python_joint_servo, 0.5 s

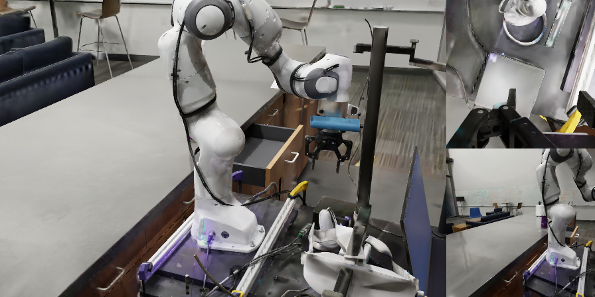R joints -131 -20 -9 -156 -13 128 -53, 210 -284 197, -16 0 -99, -21 98 3, 70. Camera -1197 -534 865, 85 35 -39, 39 -92 0
arm.servo_j([-2.289, -0.355, -0.154, -2.719, -0.226, 2.232, -0.932])
arm.gripper.move(0.070)

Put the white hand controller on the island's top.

arm.servo_j([-2.430, -0.502, -0.229, -2.866, -0.424, 2.266, -1.101])
